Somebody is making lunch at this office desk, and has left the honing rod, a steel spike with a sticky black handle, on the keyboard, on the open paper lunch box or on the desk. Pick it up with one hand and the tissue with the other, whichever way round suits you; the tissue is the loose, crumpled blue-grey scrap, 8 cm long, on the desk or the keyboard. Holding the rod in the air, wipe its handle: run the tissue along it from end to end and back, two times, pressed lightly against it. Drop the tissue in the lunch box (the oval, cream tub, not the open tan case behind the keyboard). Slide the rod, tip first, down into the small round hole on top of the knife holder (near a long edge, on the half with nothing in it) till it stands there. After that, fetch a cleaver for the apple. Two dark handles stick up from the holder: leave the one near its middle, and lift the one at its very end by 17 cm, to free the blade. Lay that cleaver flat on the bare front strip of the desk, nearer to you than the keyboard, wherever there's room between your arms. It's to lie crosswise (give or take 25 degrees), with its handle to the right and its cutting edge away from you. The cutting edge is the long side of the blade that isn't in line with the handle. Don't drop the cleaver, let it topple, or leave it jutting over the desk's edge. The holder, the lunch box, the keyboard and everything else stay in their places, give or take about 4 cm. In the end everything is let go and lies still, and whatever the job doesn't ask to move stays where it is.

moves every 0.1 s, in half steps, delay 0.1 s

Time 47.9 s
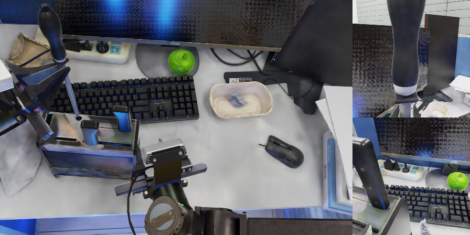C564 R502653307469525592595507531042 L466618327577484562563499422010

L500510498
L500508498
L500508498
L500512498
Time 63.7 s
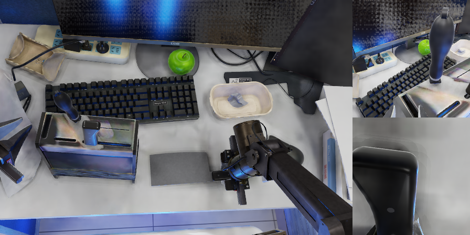C564 R555715309485599507509508401030 L442652315558526577580499440021

R485512489495498510490
R489506487493498510520
R489506485494498508520
R489504485494498508517
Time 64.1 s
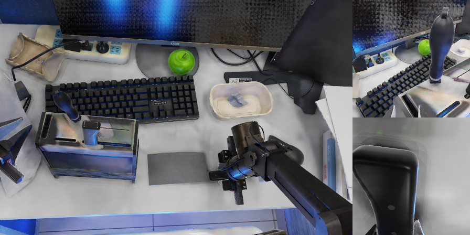C564 R554716309483598508509509401038 L442652315558526577580499440021

R489504483492498507500
R491504481492498507500
R493504484492498505500
R495504488
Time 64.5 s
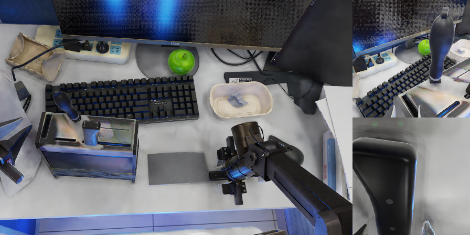C564 R553716308481598506509508401048 L442652315558526577580499440021

R498496494
R500488496
R500464498
R498444500
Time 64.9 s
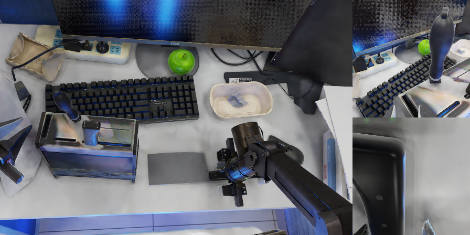C564 R553714307481598504510506401048 L442652315558526577580499440021

R500424500
R500412496
R500410494
R501416490
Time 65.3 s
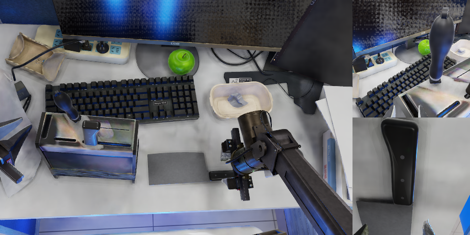C564 R552700309480598506510508401048 L442652315558526577580499440021

R503440490
R502460492
R500482494
R500492498
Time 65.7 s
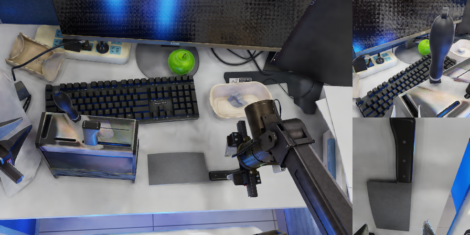C564 R552690308481598504510506401048 L442652315558526577580499440021

hold
hold
hold
hold
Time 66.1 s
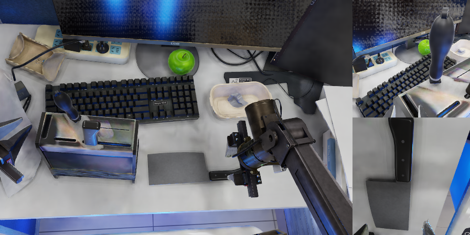C564 R552690307481598504510506401048 L442652315558526577580499440021

hold
hold
hold
hold
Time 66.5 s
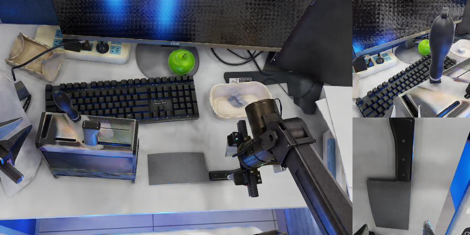C564 R552689308481598504510506401048 L442652315558526577580499440021

hold
hold
hold
hold
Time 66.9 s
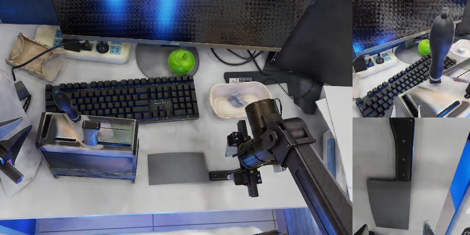C564 R552689308481598504510506401048 L442652315558526577580499440021

hold
hold
hold
hold
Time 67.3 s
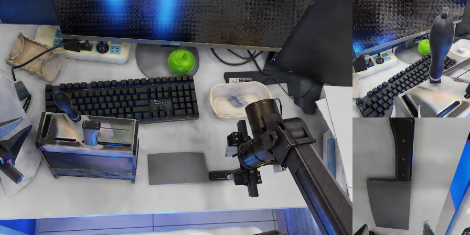C564 R552689308481598504510506401048 L442652315558526577580499440021

done
